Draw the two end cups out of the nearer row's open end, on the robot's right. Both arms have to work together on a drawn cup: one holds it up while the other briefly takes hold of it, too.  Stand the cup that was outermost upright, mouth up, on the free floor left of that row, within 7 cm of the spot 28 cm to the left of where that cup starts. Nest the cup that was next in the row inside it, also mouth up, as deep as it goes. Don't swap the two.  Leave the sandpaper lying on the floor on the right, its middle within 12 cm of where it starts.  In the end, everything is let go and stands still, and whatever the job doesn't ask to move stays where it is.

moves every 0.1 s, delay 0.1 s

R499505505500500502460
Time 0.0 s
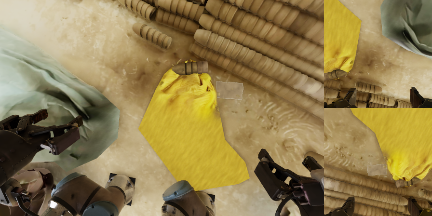C584 R558587231507588547401499517087 L433586253508588547402499519088

R498510510500501504460
R496524523499502509460
R494536534499503514490
R492552549498504521460
R489565561497505526467
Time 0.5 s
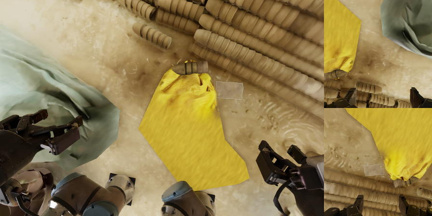C584 R557592236503588547402493518054 L433586253508588547402499519088

R488575570497506531481
R486581576496506533481
R485584579496506535489
R485585580496507536500
R484586580496507536500
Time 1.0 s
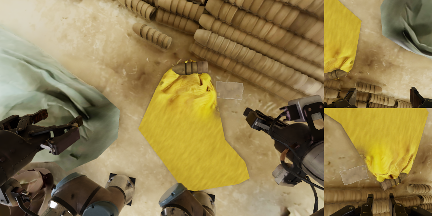C584 R554613257478587545410464524028 L433586253508588547402499519088

R485586580496507536500
R485586581496507536500
R485585581496507536500
R486584581497507536500
R486584581497507536500
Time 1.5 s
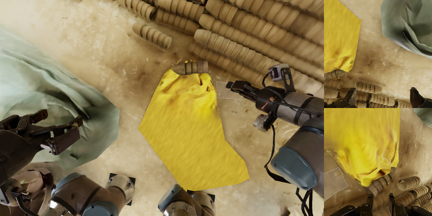C584 R549638281450575544431435532028 L433586253508588547402499519088

R487578574497506532500
R488571568497506529500
R491557554497504523500
R493544542498503518500
R495529527499502512500
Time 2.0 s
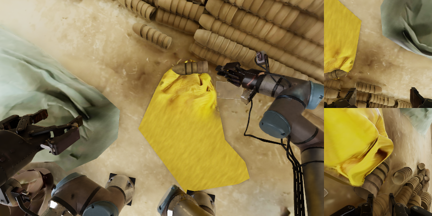C584 R546660302432557546457418538028 L433586253508588547402499519088

R497517516499501507500
R498509509500501504500
R499505505
R500502503
hold
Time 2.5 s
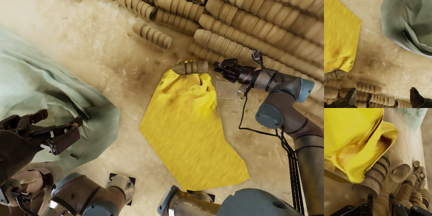C584 R545666307428551547465415539028 L433586253508588547402499519088

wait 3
R497503503
R495506505
R488512511
R483518516
R479520518
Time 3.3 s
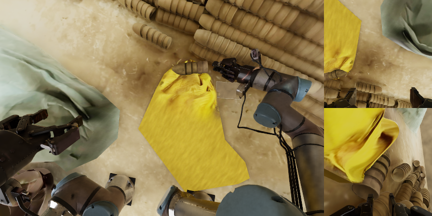C584 R544667309428551547465415539028 L433586253508588547402499519088

R478520519
R480517516
R482514513
R487510509
R490507506
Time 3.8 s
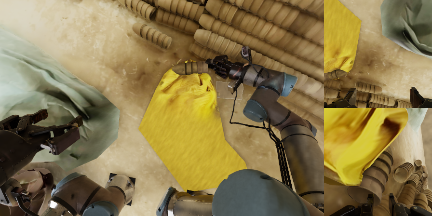C584 R538673314428551547465415539028 L433586253508588547402499519088

R494505504
R496503502
R498502501
hold
hold
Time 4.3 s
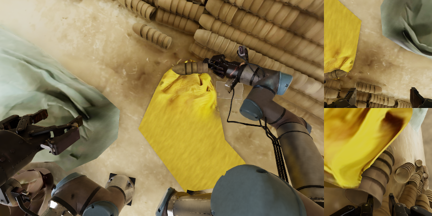C584 R536674315428551547465415539028 L433586253508588547402499519088

hold
hold
R500500500500499499471
R500499500500499499471
R500499500500499499471
hold
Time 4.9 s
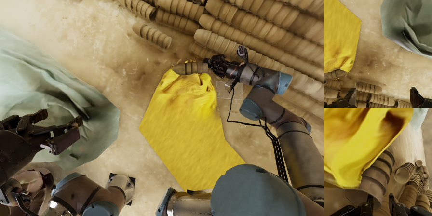C584 R536674315428551547465415539022 L433586253508588547402499519088

R500499500500500500483
R500499500500500500493
R500499500500500500493
R501499499500500500493
R502499499
R505498497500501499493
R508497496500502499493
R512495494500504497493
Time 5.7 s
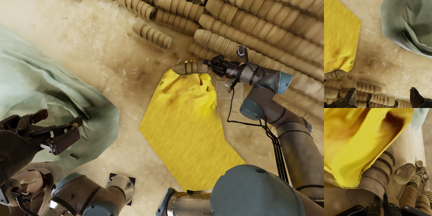C584 R536674315428552546464415539007 L433586253508588547402499519088

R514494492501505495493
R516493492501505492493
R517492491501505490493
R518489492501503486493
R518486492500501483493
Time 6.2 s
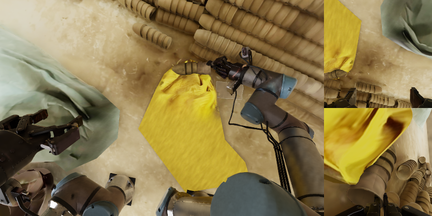C584 R540672313433555550461417540007 L433586253508588547402499519088

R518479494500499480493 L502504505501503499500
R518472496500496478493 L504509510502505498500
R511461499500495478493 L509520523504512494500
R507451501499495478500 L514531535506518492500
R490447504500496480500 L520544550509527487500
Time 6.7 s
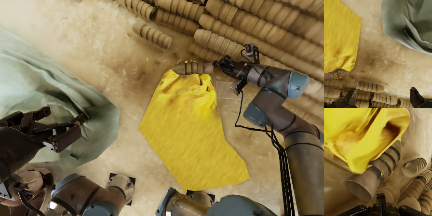C584 R545666312445568549444427539000 L434588256512587548403500524088

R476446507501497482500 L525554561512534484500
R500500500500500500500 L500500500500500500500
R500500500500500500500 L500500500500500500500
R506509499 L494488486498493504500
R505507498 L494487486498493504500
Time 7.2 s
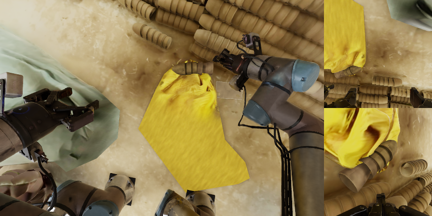C584 R543657313452574547435434537000 L438597266528583548409507541088

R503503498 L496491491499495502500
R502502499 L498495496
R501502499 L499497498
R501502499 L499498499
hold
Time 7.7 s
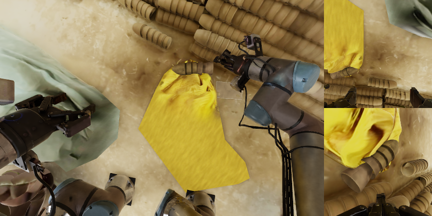C584 R544658313451573547436433537000 L437595263524584548407506536088

hold
hold
R505498496502498499540 L506503502500502501500
R509495492505495498540 L511506505499503503500
R520488484512489495540 L526517511498507506500
R529479476518483493540 L540527517497511509500
